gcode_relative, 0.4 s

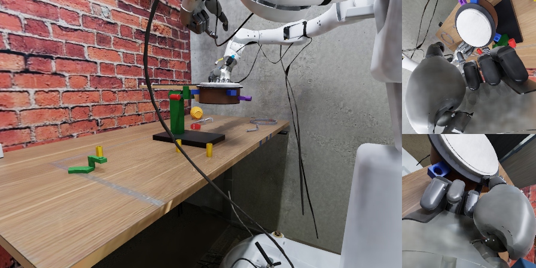R 518 -26 233, -38 92 -9, -5 7 100, 4, tips -57 -156 224, -56 -166 222, -30 -140 134, -6 -137 139, 10 -146 127. L 404 104 405, -42 -59 -69, 90 -19 -39, 32, tips -61 149 218, -59 192 219, -28 153 120, -7 157 116, 12 161 110. Camera 28 820 242, 52 -83 -22, -85 -53 0

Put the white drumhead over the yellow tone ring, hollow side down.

T1 G91 G1 X0.0 Y-0.5 Z-1.5 A0.0 B0.1 C0.1 S8.1
T1 M100 (thumb) -1.9 2.5 1.3
T2 G91 G1 X0.0 Y0.0 Z0.0 A0.0 B0.0 C0.0 S35.0
